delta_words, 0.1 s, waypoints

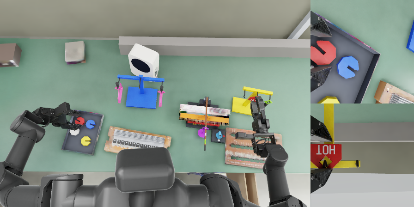R 516 1094 478, -3 -3 100, -1 -100 -3, 54. L -401 1256 417, 54 83 17, 30 0 -95, 60. Camera 1278, 1 92 38, 100 -1 0

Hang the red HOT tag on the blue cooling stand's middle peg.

R away 1 tipaway 0 close 41 L right 0 tipaway 0 open 1
